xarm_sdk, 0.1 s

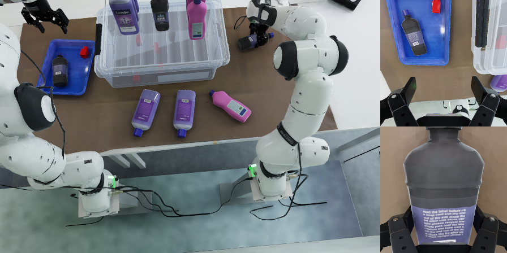R 671 -437 16, -3 13 -99, -97 -25 0, 72. L 543 460 332, -5 4 -100, -12 -99 -3, 87. Camera -195 -29 1110, 35 -2 -94, -9 -100 -1
right.set_servo_cartesian([670.8, -437.5, 16.1, 180.0, 7.8, -75.8])
right.set_gripper_position(696)
left.set_servo_cartesian([542.8, 460.0, 331.7, -178.4, 3.4, -7.0])
left.set_gripper_position(847)

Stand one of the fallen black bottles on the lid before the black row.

right.set_servo_cartesian([661.2, -431.0, 88.0, 179.9, 7.9, -76.0])
right.set_gripper_position(301)
